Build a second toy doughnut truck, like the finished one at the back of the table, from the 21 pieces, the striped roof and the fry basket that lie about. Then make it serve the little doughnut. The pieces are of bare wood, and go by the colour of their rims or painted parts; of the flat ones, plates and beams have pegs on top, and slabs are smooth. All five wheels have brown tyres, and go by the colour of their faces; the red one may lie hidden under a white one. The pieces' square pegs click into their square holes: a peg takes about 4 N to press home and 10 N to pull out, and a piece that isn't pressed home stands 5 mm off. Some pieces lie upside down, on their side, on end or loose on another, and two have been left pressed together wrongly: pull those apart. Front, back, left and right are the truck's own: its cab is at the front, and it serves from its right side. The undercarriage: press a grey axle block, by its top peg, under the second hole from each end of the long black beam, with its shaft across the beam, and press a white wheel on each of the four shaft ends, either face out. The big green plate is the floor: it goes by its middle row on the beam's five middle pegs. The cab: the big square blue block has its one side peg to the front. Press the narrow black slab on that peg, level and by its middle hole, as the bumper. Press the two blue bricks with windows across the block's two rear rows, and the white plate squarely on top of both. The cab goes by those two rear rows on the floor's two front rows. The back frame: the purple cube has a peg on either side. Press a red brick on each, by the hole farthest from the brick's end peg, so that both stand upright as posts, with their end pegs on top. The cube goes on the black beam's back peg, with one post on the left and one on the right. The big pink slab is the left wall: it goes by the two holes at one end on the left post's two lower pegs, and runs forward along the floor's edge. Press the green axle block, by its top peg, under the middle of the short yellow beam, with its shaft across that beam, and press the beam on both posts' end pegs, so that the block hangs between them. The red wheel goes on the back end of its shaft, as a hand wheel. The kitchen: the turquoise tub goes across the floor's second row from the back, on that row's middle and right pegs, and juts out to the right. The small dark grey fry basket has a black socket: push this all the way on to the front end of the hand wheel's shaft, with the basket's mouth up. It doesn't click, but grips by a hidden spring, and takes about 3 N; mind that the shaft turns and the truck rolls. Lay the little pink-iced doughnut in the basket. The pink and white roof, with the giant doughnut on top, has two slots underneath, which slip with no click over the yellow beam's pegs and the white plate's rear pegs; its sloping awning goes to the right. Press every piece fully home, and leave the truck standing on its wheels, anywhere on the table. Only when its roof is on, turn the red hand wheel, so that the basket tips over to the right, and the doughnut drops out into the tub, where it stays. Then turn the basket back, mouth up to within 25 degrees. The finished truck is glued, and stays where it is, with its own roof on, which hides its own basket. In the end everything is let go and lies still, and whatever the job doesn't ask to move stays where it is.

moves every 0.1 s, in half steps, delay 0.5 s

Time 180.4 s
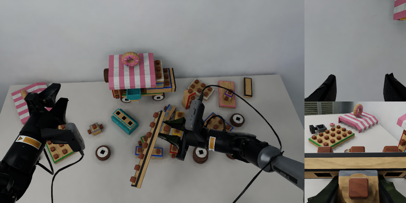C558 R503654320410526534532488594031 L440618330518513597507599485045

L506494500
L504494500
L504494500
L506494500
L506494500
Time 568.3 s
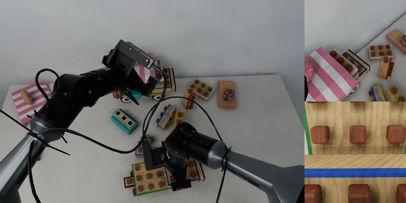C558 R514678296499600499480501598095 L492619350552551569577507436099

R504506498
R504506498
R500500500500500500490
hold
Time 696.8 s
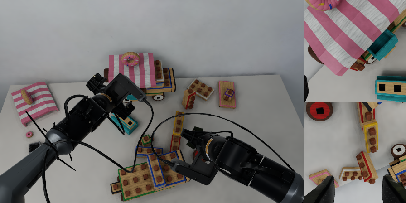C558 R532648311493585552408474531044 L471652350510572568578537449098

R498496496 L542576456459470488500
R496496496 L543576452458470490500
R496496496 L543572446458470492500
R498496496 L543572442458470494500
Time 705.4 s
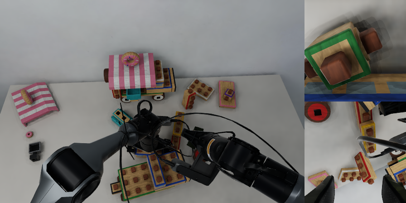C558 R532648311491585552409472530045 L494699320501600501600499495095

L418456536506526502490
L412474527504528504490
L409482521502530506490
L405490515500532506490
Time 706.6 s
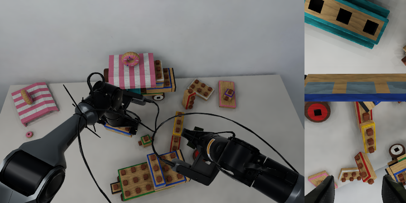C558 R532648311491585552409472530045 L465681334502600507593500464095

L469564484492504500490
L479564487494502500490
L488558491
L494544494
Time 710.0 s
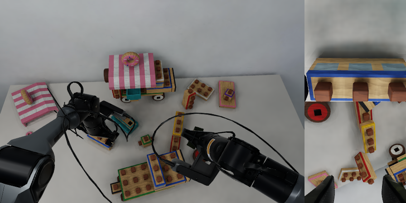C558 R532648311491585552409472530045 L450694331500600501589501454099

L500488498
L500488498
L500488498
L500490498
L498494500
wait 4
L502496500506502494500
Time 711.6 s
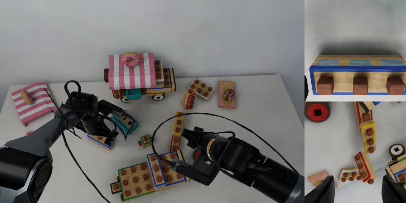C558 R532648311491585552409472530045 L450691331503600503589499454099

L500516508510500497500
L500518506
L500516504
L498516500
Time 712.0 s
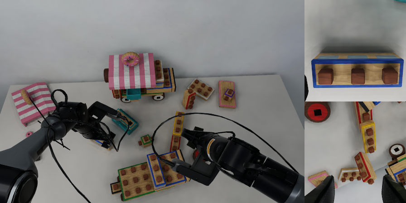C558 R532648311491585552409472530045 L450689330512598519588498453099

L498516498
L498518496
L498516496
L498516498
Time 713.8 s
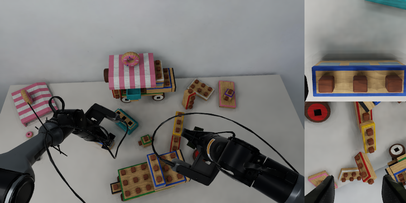C558 R532648311491585552409472530045 L450691331513596523588499453099

L508496502511496515500
L506500506508498508500
L502502508
L500506508
L498510508500502498500
L498514508498502494500
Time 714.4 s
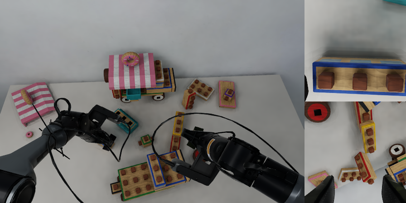C558 R532648311491585552409472530045 L450691331505596527590508456099

L500514506497504490500
L504516506495504488500
L506514506496504492500
L506514508498502494500
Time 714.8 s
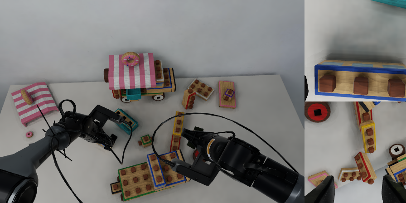C558 R532648311491585552409472530045 L450693332505596527590508456099

L505510512
L505510514
L505508514502502498500
L505506512
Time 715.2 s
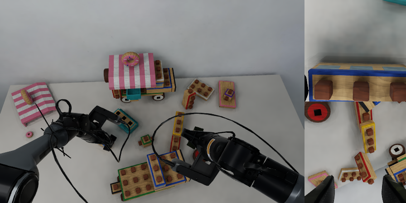C558 R532648311491585552409472530045 L450696331511597524589501455099

L503502512
L503500512
L501498512
L501496510
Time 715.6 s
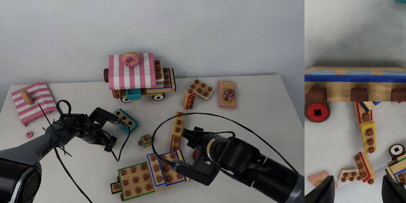C558 R532648311491585552409472530045 L451698332512597523589500455099

L501494510
L501494510
L501494510
L501494510
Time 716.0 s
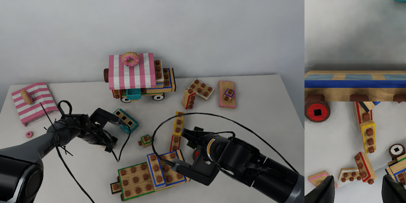C558 R532648311491585552409472530045 L451699332512597522589499454099

L501496510
L502498506
hold
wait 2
R512496503500506506500 L500500500500500498460
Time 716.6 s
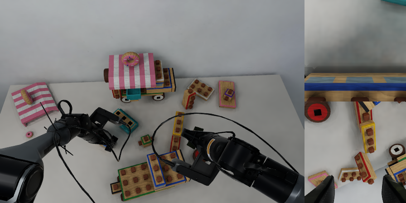C558 R532648311491585552409472530045 L451699333513596523589500454099

R524492505501514510500 L500500500500500498460
R544488508501524516500 L500500500500500498460
R555484511501534520500 L500500500500500500460
R566484510501540524500 L500500500500500500460
R568484508501542524500
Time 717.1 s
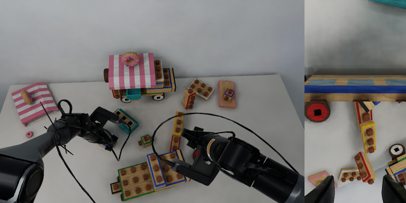C558 R533648311491585552410471532045 L451699333513596524589499454095

R568484504503542524500 L500490498
R568484502503542526500 L500482498500500502490
R564484499505542524500 L504456502502502502490
R560486497505540524500 L510432505
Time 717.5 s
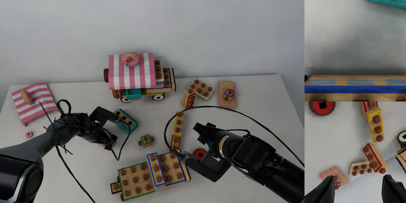C558 R541646312492583555418463544045 L451699333513596524589499454095

R546488496505532520500 L522414509506508500490
R534492498503526516500 L531410512510510499490
R524494497503520514500 L539412512510512497490
R518496499501516510500 L544412508510512497490
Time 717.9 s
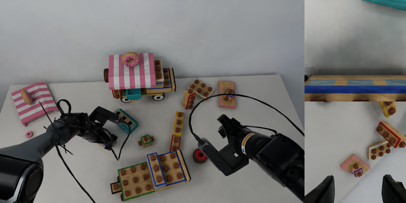C558 R553643312495582558436453561045 L451698334513596524589499455095

R514496499502512508500 L544412504510514499490
R510496499502510508500 L546410500510514499490
R506498498502508506500 L530436496506510498490
R502500500502506504500 L536440492506512498490
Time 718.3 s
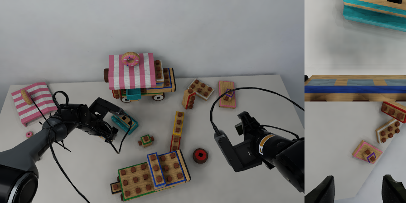C558 R560641311498580560451447569045 L455685337515595528587500451095

L545438488506514498490
L559428485508518498490
L545442486506514500490
L547448482506516500490
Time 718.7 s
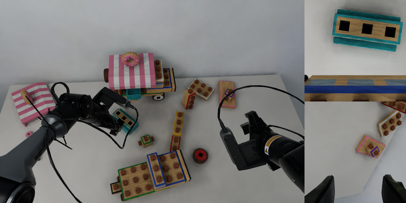C558 R562641311498579561456445571045 L462673339519593532584502445095

L555450477504518500490
L570446472506522500490
L551456477504516500490
L552460473504518500490
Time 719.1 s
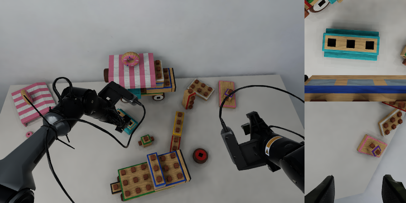C558 R563641311499580560458445572045 L469665339523591534579502439095

L556460469504520500490
L568456464504524500490
L552466471504518502490
L550468467504518502490
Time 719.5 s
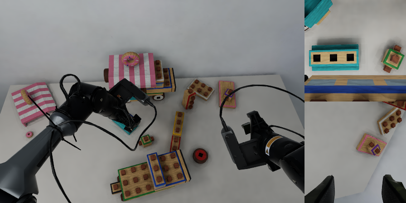C558 R563641311499579561459444572045 L480658336527590533572503431095

L554470463504520502490
L566464455504524502490
L548474465502518502490
L546478460500518502490
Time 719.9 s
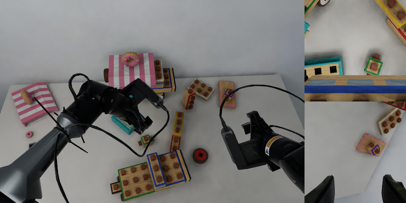C558 R563641311499579561459444572045 L489653333532589532565504424095

L548478455500520504490
L561474447502524504490
L544480458502518502490
L535500452498518506490
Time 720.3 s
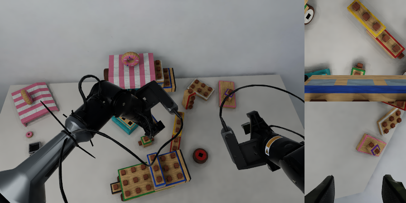C558 R563641311499579561459444572045 L499648328536588531557506418095

L533518440493520510490
L538526430493522512490
L526546427489522515490
L510564432487518519490
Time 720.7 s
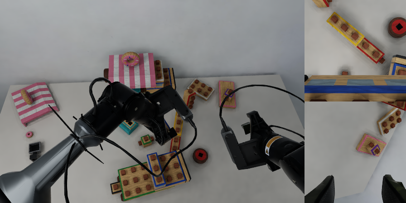C558 R563641311499579561459444572045 L507645321539588527548506412095

L495574438485514521490
L492556454489510517490
L490548461491508514490
L490542465493506514490
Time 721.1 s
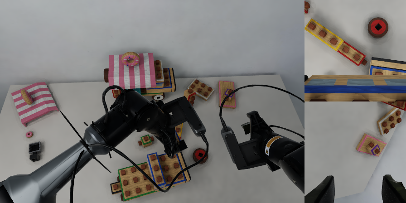C558 R563641311499579561459444572045 L514648311538590520538504407095

L490542467493506512490
L492536470495506510490
L493526480498506508490
L497522486498504506490
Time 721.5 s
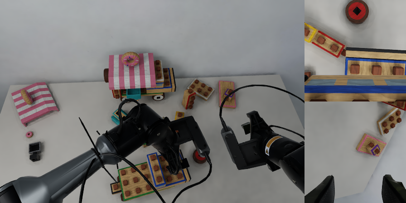C558 R563641311499579561459444572045 L513656305532594513533501406095

L497520490
L497524490
L499524490
L498518492
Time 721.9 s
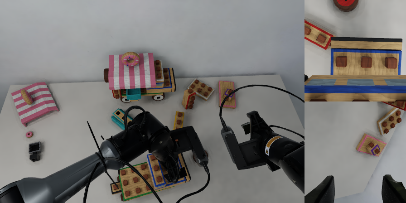C558 R563641311499579561459444572045 L512662301528596508531499405095

L498518492
L498520492
L498516492
L498510494
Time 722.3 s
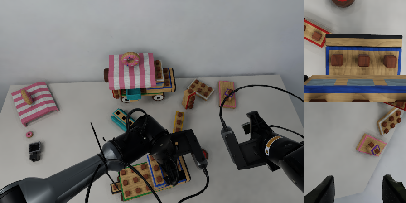C558 R563641311499579561459444572045 L512665300527596508531499405095

L498506492
L498506492
L498506492
L498506492
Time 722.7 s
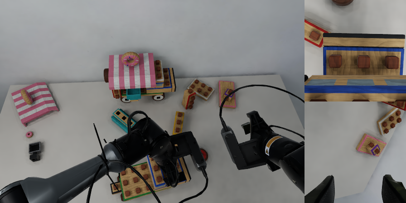C558 R563641311499579561459444572045 L511667300527596508531499405095

L498504492
L498504492
L498504494
L498504496
L498502496
L498502496
L498502496
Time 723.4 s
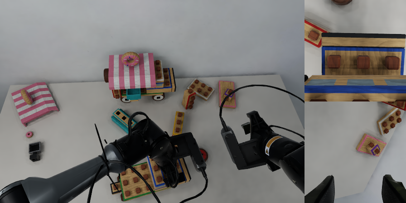C558 R563641311499579561459444572045 L512667300527596508530499405095

L498502496
L498502496
L498502496
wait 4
L498502500
L496504498
L494506498500502502490
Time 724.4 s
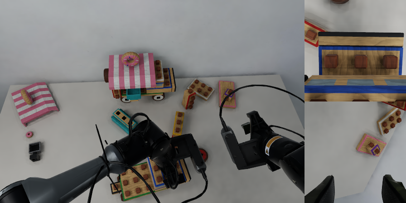C558 R563641311499579561459444572045 L511668299526596507530499405095

L494504498
L496502500
L496502500500502502490
hold
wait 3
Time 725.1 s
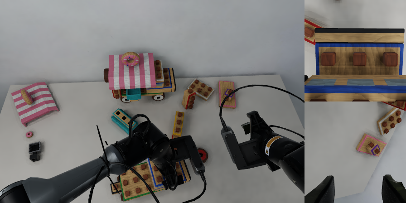C558 R563641311499579561459444572045 L510669298525597507529499404095

hold
hold
hold
L500500500
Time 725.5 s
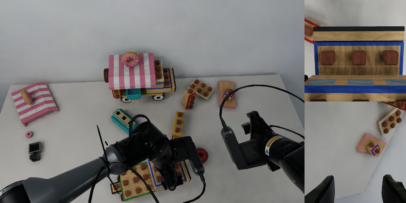C558 R563641311499579561459444572045 L510670298525597507528499404095

L498502500
L500504500
L500506500500500502490
L498506500
L500508500
L500508498498498502490
L500510498
L500510498
L500510498
L500510498
L500508500
L500508500
L500508498
L500508500
L500508500
L500508498
L500508498
L500508500
L500508500
L500508500
L500508498
L500508498
L500508500
L500506500
L500504500
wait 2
